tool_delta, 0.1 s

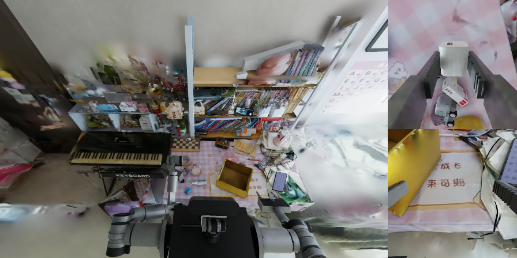R 472 1074 410, 6 62 78, 100 -3 -4, 92. L -176 1137 538, 1 100 2, -88 0 48, 26. Camera 1203, -1 72 70, 100 2 0

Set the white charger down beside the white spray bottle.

R500500500 L491496497500498514483
